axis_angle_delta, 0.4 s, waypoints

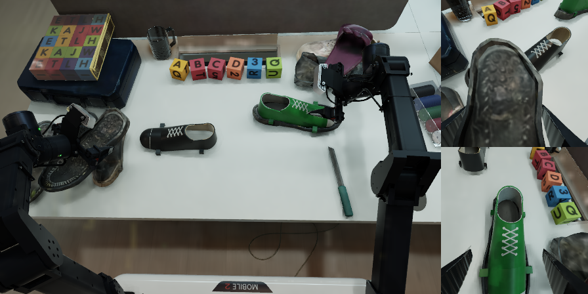R 543 -201 118, 21 73 -66, 98 -14 16, 86. L 392 382 147, 58 -47 -67, -63 -78 0, 87. Camera -1 -4 853, 46 8 -88, 4 -100 -6

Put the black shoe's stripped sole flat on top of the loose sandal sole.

right position: 0.0 0.0 0.0; gripper: 8.8
left position: 2.4 17.4 -0.9; rotation: -0.02 0.04 1.00 30.3; gripper: 4.6
